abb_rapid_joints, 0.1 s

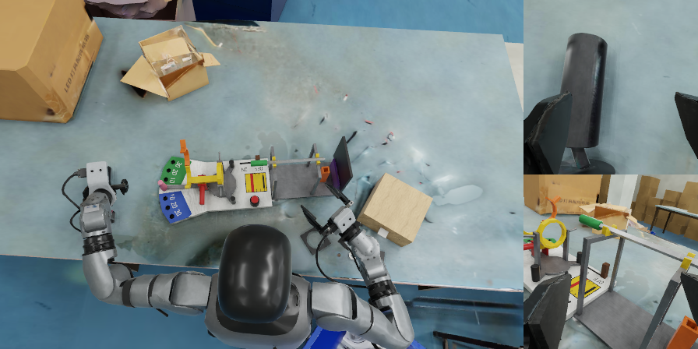R joints 11 -53 3 -24 41 -16 26, 259 -126 163, 69 72 3, 71 -68 19, 79. L joints -2 78 28 12 -57 61 -7, 275 444 97, 64 27 -72, 26 -96 -12, 74. Camera -30 9 983, 38 1 -92, 8 -100 2
T_ROB_R: MoveAbsJ [10.9,-52.9,3.5,-24.2,41.1,-16.0,25.8], vmax, fine, tool0;
T_ROB_R: g_MoveTo 79.1;
T_ROB_L: MoveAbsJ [-2.1,78.4,27.8,12.1,-56.9,60.6,-7.0], vmax, fine, tool0;
T_ROB_L: g_MoveTo 74.1;

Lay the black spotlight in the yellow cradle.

T_ROB_R: MoveAbsJ [16.0,-69.4,-8.8,-28.5,61.9,0.2,25.7], vmax, fine, tool0;
T_ROB_R: g_MoveTo 79.5;
T_ROB_L: MoveAbsJ [-5.8,79.6,13.5,25.9,-45.7,45.7,-18.0], vmax, fine, tool0;
T_ROB_L: g_MoveTo 76.4;
